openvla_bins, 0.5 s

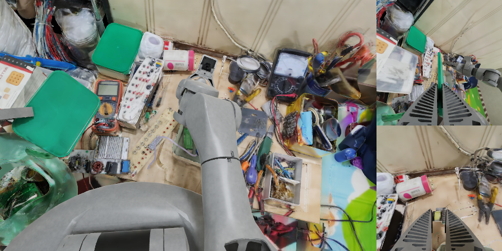R 27 -122 843, 3 -23 97, 94 34 5, 31. L -345 -27 565, 71 -16 68, 68 -6 -73, 9. Camera 835, 7 -35 -94

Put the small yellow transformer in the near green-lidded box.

128 129 130 128 128 128 52 128 128 128 128 128 128 0
